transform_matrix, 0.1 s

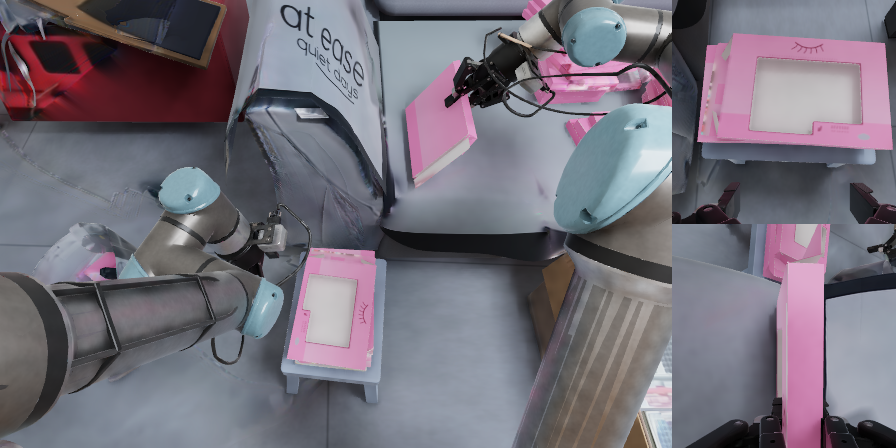R 781 -208 137, -1 60 -80, 0 80 60, 28. L 448 173 -18, -2 -26 -97, -100 6 0, 88. Camera 108 29 758, 52 2 -86, 1 -100 -1
right matrix: -1.000 0.004 -0.008 0.781 -0.002 0.800 0.600 -0.208 0.009 0.600 -0.800 0.137; gripper: 0.028
left matrix: -0.058 -0.998 -0.018 0.448 -0.965 0.061 -0.255 0.173 0.256 0.003 -0.967 -0.018; gripper: 0.088

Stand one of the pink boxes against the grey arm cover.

right matrix: -1.000 0.002 -0.006 0.781 -0.001 0.868 0.496 -0.158 0.006 0.496 -0.868 0.135
